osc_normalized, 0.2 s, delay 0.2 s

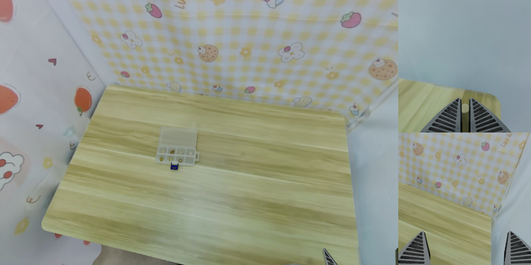R 370 -246 202, 94 3 -33, 13 -95 28, 118. L 296 -286 28, 15 -90 -40, -99 -16 -1, 11. Camera 391 56 707, 41 10 -91, 10 -99 -7

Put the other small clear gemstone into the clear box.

[0.000, 0.000, 0.000, 0.000, 0.000, 0.000, -0.97, 0.184, 0.274, 0.021, 0.030, 0.017, 0.163, 0.86]
